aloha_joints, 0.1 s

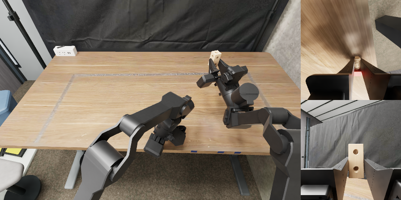R joints -3 124 66 83 -19 10, 561 -224 245, 87 28 40, 31 -95 -2, 22. L joints -41 135 111 -72 -17 72, 357 9 14, 11 29 -95, -91 41 2, 9. Camera 21 18 620, 67 1 -74, -1 -100 -2
[-0.718, 2.361, 1.934, -1.261, -0.295, 1.261, 0.11, -0.053, 2.162, 1.152, 1.449, -0.329, 0.174, 0.26]

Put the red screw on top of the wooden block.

[-0.711, 2.349, 1.931, -1.263, -0.293, 1.262, 0.00, -0.049, 2.166, 1.155, 1.448, -0.328, 0.169, 0.00]
